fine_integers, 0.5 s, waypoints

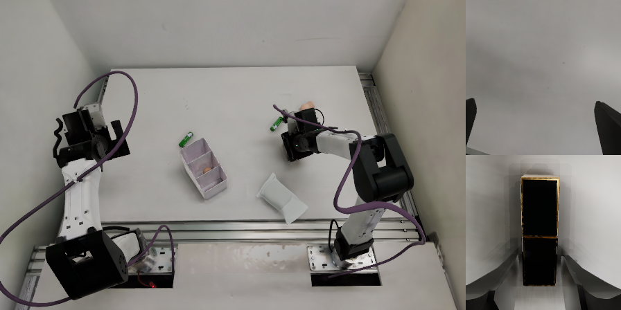R 356 -196 18, 45 18 -87, 36 -93 -1, 33. L 280 402 188, 65 23 -73, 30 -95 -3, 90. Camera -175 21 939, 50 0 -86, -1 -100 -1
35619,-19551,1752,-28968,-5424,-7528,3324,28022,40200,18767,-27646,-4147,-10910,9043

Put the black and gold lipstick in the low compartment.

35166,-18819,5677,-29389,-3744,-6471,0,28025,40192,18791,-27640,-4165,-10908,9042
